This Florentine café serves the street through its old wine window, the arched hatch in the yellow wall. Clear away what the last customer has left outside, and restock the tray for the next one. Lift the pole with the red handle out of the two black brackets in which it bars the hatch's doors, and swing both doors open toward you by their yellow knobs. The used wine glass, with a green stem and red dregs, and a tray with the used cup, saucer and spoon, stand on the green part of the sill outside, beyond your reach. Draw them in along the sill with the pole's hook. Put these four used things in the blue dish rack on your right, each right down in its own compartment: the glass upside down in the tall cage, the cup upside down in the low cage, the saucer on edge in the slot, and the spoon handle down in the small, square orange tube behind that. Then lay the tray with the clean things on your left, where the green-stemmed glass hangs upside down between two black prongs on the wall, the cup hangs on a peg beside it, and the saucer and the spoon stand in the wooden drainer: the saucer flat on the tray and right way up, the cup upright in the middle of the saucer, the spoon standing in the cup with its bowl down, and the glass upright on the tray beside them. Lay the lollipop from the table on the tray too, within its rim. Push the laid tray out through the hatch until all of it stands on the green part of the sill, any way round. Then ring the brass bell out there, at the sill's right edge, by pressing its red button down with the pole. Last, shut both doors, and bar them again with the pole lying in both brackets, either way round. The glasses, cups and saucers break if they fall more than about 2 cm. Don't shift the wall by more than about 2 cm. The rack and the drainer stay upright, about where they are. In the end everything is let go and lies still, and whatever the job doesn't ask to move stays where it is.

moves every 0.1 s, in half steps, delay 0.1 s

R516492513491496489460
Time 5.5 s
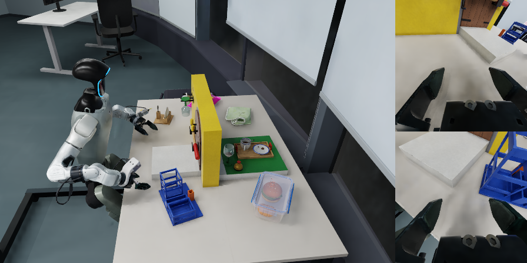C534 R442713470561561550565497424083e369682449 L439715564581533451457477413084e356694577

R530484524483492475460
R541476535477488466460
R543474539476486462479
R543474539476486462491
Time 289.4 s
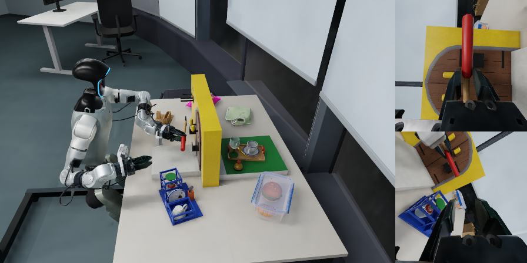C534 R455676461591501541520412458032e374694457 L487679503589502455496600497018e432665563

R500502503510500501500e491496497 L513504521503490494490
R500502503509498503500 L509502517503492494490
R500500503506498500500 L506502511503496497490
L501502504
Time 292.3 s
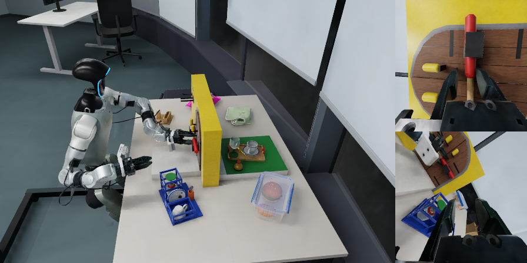C534 R454677462591499542521414454032e373693457 L498685509593490465510599497031e431671558

L503506506
L503506506
L503506506
L503506506
L503506506
L503506506
L489510511
L475512517
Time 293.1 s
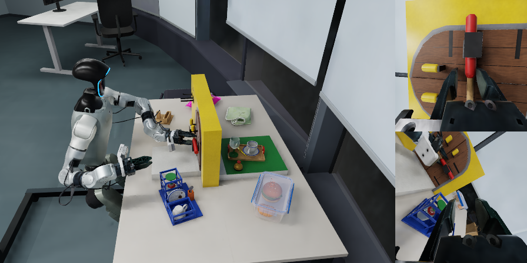C534 R454677462591499542521414454032e373693457 L498686509593490465509600498031e431672559

L452514523
L434510516
L424508520
L421504529
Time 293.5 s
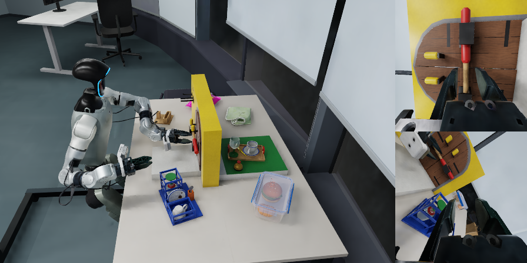C534 R454677462591499542521414454032e373693457 L489688516594491468510600500031e429673565

L444502517
L449498523
L451496536
L448496547
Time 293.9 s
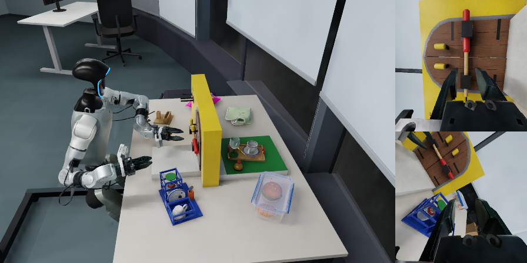C534 R454677462591499542521414454032e373693457 L481688523594491468510600500031e426674573

L458496523497506503500
L463496514497506503500
L466496514
L469498520
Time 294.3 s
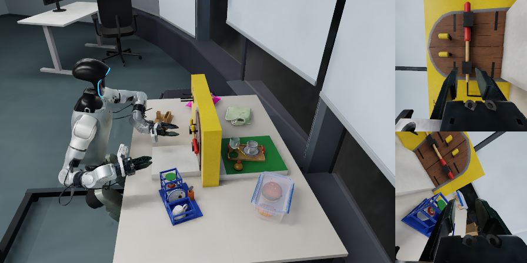C534 R454677462591499542521414454032e373693457 L476687529594492468509600500031e423673580

L470498513
L475498509
L479498504
L482498504
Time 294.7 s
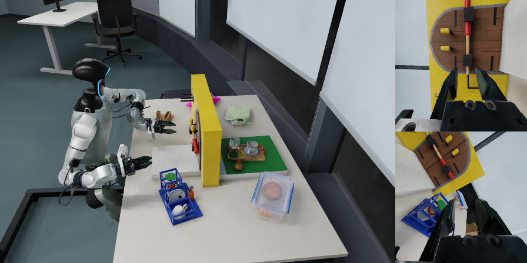C534 R454677462591499542521414454032e373693457 L473687533594492468509600501031e421672583

L480498503
L479500504
L482500502
L487500499
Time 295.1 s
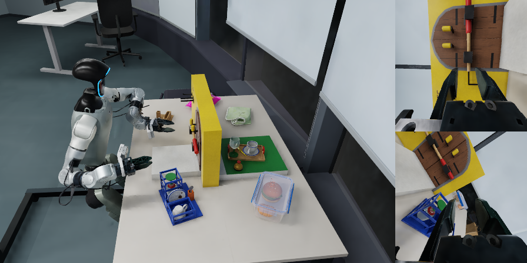C534 R454677462591499542521414454032e373693457 L471686535594492468509600501031e419671585

L490500493
L490502493
L490502493
L491502492
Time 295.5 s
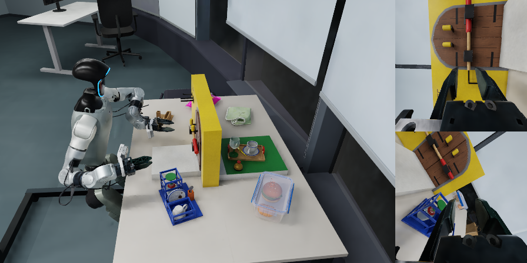C534 R454677462591499542521414454032e373693457 L470686535594492467509600500031e419671586

L493500493
L496500496
L497500497
hold
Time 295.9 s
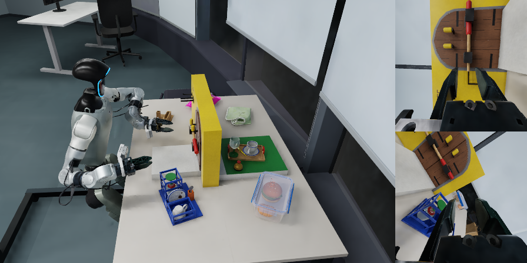C534 R454677462591499542521414454032e373693457 L470686535594492466508600499031e419671586

hold
hold
hold
hold
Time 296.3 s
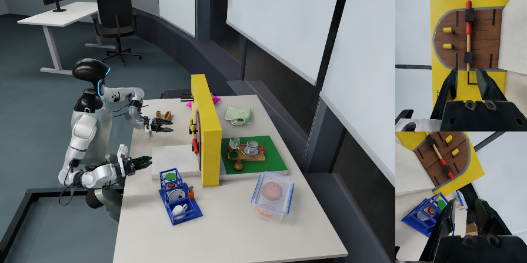C534 R454677462591499542521414454032e373693457 L470686535594492466508600499031e419671586

hold
hold
hold
hold
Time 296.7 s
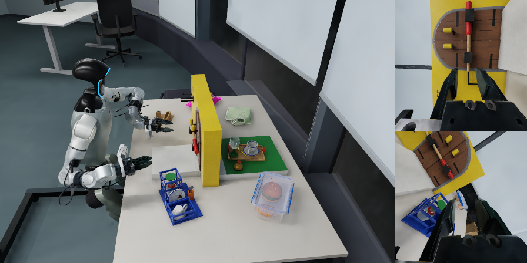C534 R454677462591499542521414454032e373693457 L470686535594492466508600499031e419671586

hold
hold
hold
hold
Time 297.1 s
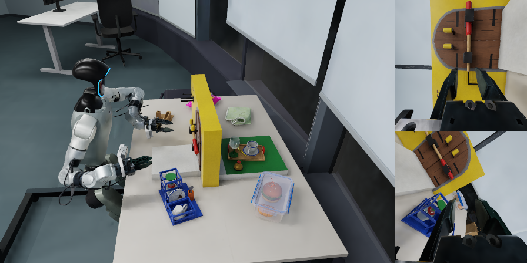C534 R454677462591499542521414454032e373693457 L470686535594492466508600499031e419671586

done
